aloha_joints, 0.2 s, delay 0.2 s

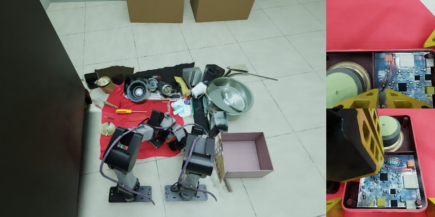R joints -15 92 18 20 -43 -43, 289 -87 18, 59 55 -59, 68 -73 -1, 69. L joints -22 97 43 -6 14 22, 320 -44 23, 35 -40 -85, -74 -67 1, 4. Camera -152 -36 997, 54 0 -84, -2 -100 -2
[-0.392, 1.700, 0.752, -0.108, 0.247, 0.376, 0.04, -0.254, 1.611, 0.311, 0.352, -0.748, -0.746, 0.73]

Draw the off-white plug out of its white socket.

[-0.375, 1.656, 0.709, -0.121, 0.252, 0.387, 0.00, -0.256, 1.609, 0.310, 0.353, -0.751, -0.747, 0.64]
